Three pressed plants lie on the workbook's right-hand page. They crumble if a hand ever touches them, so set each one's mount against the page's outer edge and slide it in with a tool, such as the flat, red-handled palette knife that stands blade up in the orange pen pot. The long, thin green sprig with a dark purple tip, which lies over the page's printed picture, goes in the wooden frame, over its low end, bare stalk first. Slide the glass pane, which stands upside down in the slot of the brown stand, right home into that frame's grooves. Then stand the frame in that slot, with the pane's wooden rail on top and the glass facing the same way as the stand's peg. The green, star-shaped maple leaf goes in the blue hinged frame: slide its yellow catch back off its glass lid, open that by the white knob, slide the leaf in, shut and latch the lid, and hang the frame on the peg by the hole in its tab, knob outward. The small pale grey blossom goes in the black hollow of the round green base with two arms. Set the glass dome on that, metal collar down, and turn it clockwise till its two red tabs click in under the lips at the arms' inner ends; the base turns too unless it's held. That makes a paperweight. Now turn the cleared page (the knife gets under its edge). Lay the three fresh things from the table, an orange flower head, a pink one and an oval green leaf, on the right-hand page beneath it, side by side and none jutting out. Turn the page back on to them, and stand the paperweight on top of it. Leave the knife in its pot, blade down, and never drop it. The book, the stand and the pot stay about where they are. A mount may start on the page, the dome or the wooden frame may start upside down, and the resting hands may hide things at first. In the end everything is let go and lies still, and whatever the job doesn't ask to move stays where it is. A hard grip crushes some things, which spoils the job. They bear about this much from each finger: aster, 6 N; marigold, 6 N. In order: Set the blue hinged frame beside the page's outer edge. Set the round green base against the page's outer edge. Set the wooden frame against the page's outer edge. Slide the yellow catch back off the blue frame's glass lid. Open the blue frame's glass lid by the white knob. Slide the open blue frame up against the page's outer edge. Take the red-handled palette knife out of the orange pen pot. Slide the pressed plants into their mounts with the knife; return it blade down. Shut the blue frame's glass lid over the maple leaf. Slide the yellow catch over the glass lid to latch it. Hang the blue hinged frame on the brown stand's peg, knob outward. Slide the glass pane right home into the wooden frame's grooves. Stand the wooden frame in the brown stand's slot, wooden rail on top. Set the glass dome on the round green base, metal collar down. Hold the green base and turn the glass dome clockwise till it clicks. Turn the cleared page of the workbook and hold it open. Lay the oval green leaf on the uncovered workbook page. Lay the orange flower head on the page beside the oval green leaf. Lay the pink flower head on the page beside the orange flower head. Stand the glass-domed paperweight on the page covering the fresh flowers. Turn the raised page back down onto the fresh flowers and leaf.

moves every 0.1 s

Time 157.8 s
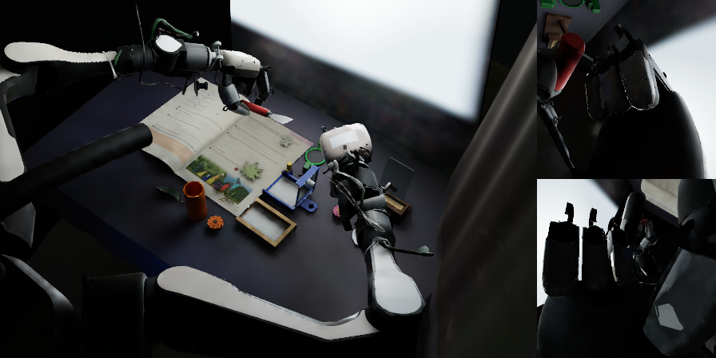C551 R534729435468591527501529404038 L490737492553552433574510566016

R519524477489506495500 L494510516512497505490
R519523478490506495500 L494510515512498505490
R518523478490506496500 L495510516511497505490
R518524477490506495500 L496510516511496506490
R517523478490506495500 L496510515511497506490
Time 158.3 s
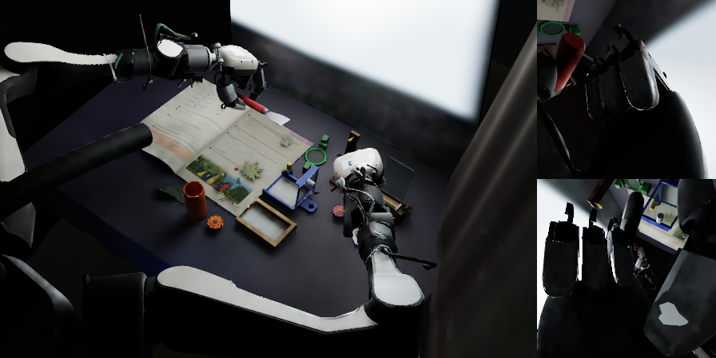C551 R544740425480597514493513401038 L487741501551569448570502572016

R517523478490506496500 L496510515511497508490
R517524478490507496500 L496511515511497509490
R516523479490506496500 L497510513509497508490
R507515488494503499500 L498510514508495509490
R501506497 L498512517510494511490
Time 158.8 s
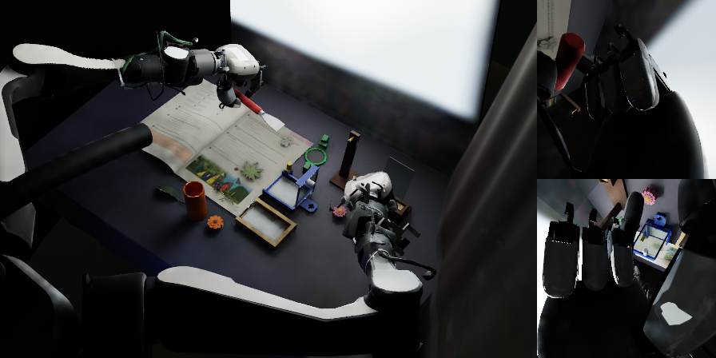C551 R550749416486599502486500401038 L485747509540585466567498574016

R500502501500500500496 L498513518510493512490
R501500501 L497512520512494514490
L500507511506496508490
L501506510505497508490
L500506512506496510490
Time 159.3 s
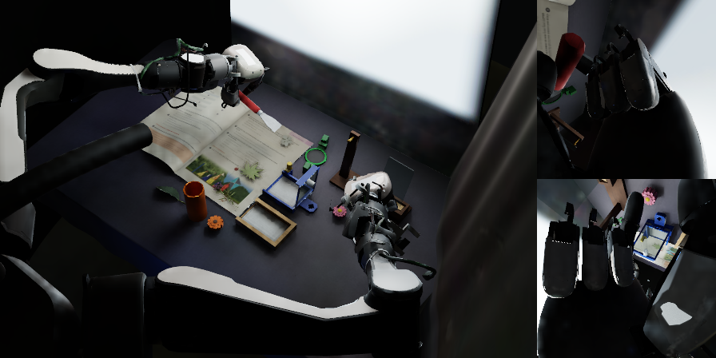C551 R550749417486599502485500401038 L483751516525595482561499579016

L499507512506495509490
L500508507504497506490
L501508504503499505490
L500508504502499504490
L499509504502499503490
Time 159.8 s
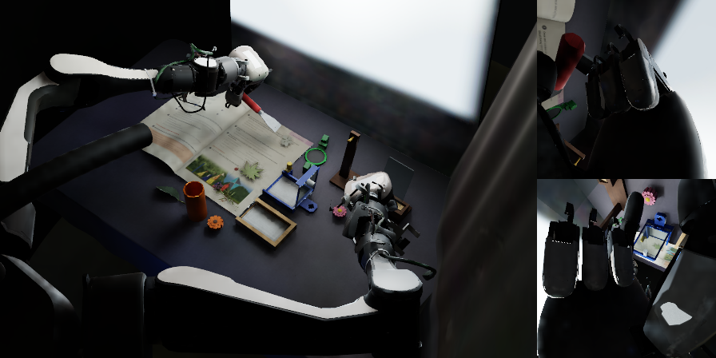C551 R550749417486599502485500401038 L484754519519597487558500582016

L498509504502499504490
L497508505502499504490
L498506503502500503490
L499503502
L499502501
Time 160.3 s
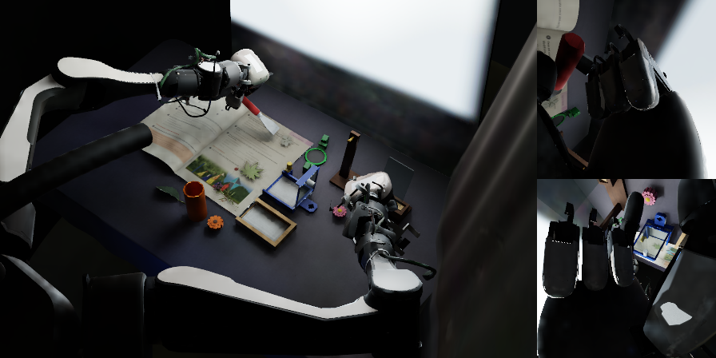C551 R550749417486599502485500401038 L483757520515598489557500582016

L498501502
L498500502
L498500502
L498500501
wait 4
L500504500
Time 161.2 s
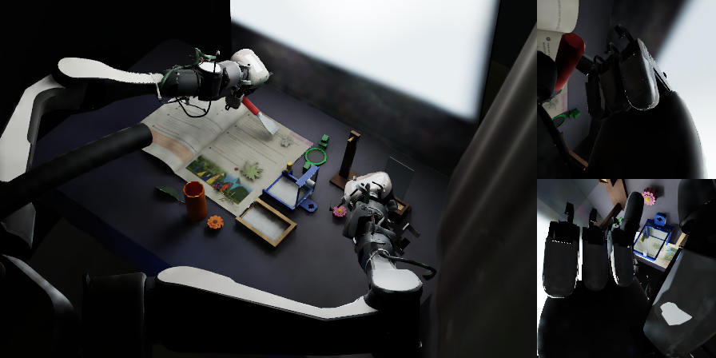C551 R550749417486599502485500401038 L483757520514598490557500582016

L500509500
L500511499
L500511499
L504509497
L507507496
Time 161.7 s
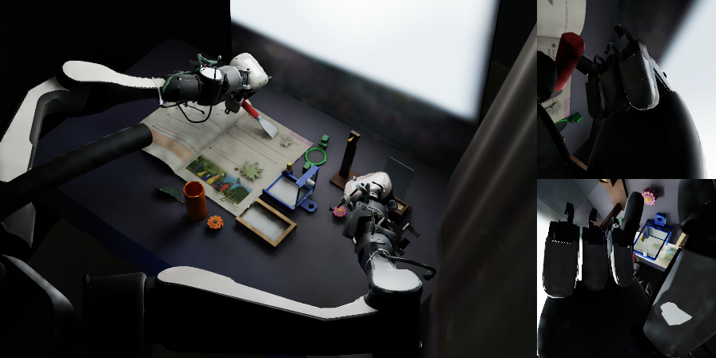C551 R550749417486599502485500401038 L482760521514599491556499583016

L510505492
L512504489
L514502489
L515501489
L515502489
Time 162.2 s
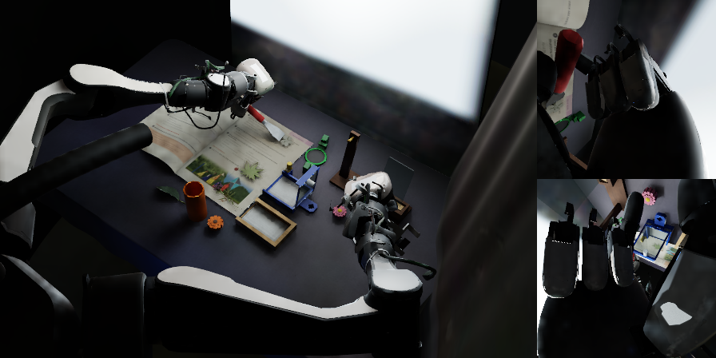C551 R550749417486599502485500401038 L486762518513599491556500583016

L516501489
L515500490
L514499491
L513499492
L513499492
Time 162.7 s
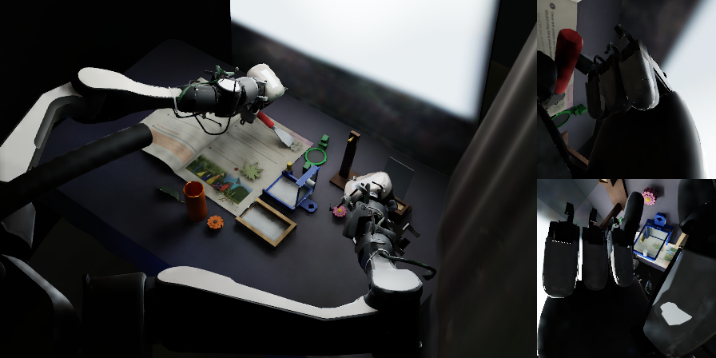C551 R550749417486599502485500401038 L492762513513599491557500582016

L513499492
L514499491
L514499491
L514499491
L510499494
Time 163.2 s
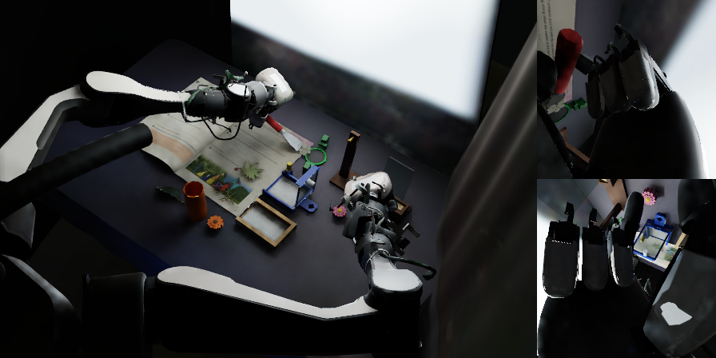C551 R550749417486599502485500401038 L498763510513599491557500582016

L509499495
L508499495
L508499495
L509499494
L509499494
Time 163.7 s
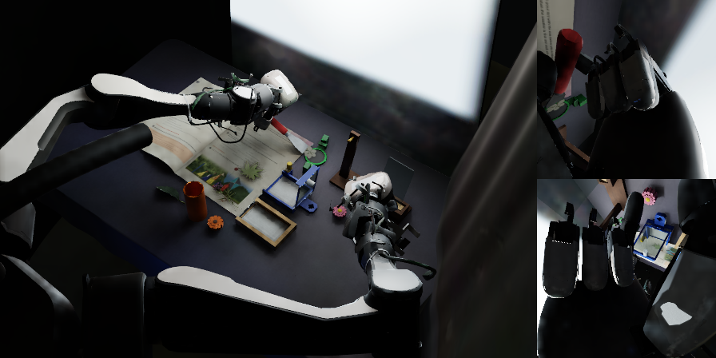C551 R550749417486599502485500401038 L500763508513599491557500582015

L509499494
L507499495
L505498498
L503498500
L501498500
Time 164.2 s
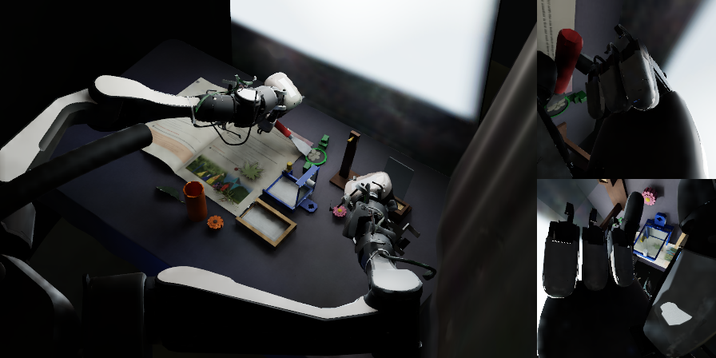C551 R550749417486599502485500401038 L502763506513599490557501582015

hold
L501498500
hold
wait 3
L502500498
L504500497
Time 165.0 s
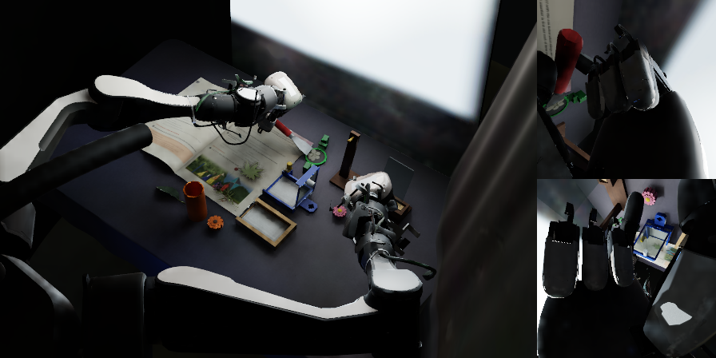C551 R550749417486599502485500401038 L503762506514599490557500582015

L492492503
L481483509
L468483511
L458486511
L454490510501499500490
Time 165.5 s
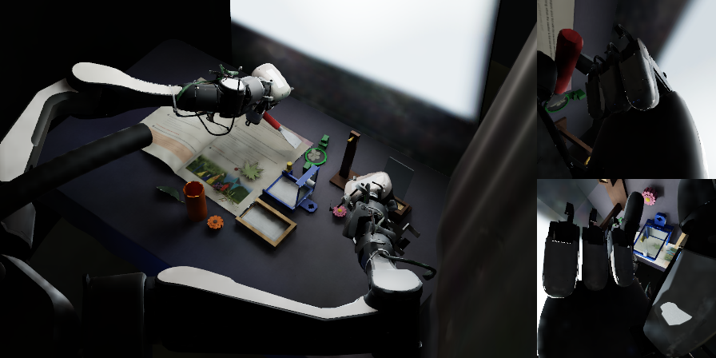C551 R550749417486599502485500401038 L494756508515598490558500582015

L455493503501501501490
L456497496500503501490
L457499492500503501490
L471499496
L471499497501501501490
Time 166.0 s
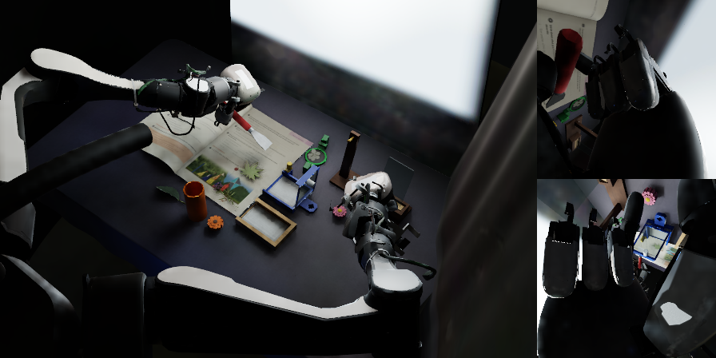C551 R550749417486599502485500401038 L477755505514598489560500580015

L470499495500502500490
L470499493
L471499496
L478499499501501501490
L484502499
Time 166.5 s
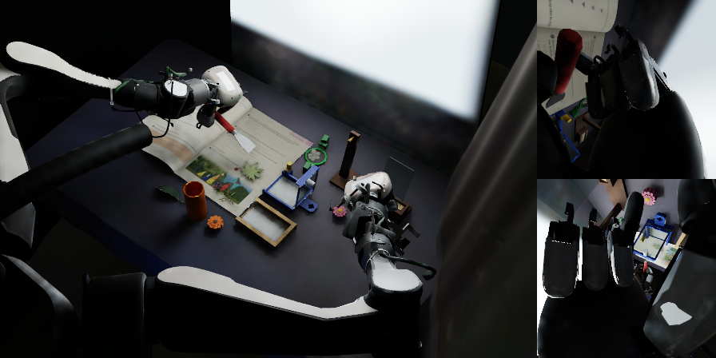C551 R550749417486599502485500401038 L467755503515598489562500578015

L487505498
L488506498
L490505498
L490504499501501501490
L491504499
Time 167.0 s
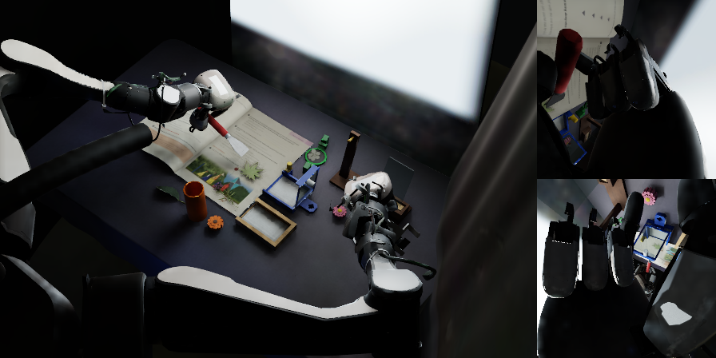C551 R550749417486599502485500401038 L464756502515598489563500578015

L491505499
L492504499
L494502500
L497501501
L498501501
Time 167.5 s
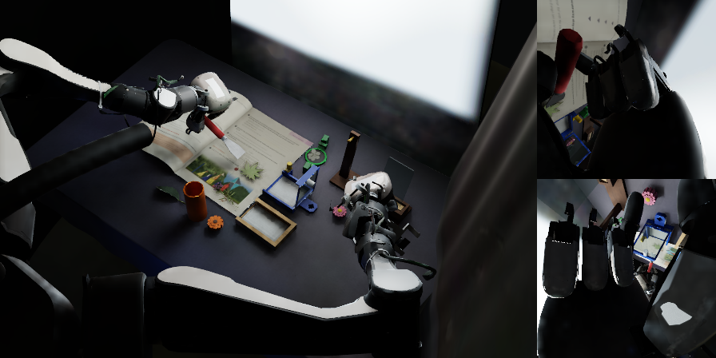C551 R550749417486599502485500401038 L461758501514598489563500577015

L498501500
hold
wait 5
L500504500
L500508499
L500511499
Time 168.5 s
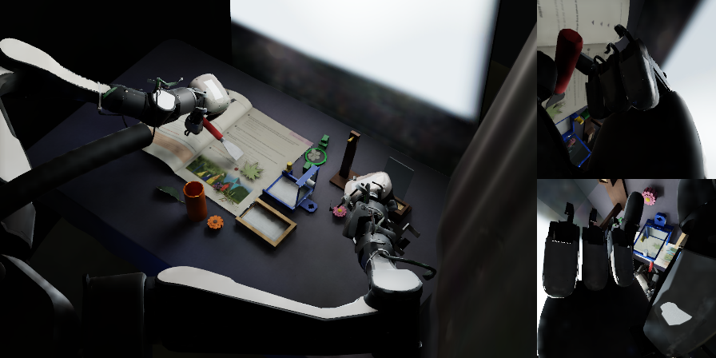C551 R550749417486599502485500401038 L460759501514598489563500578015

L501511499
L502511498
L502510498
L505507495
L509503493
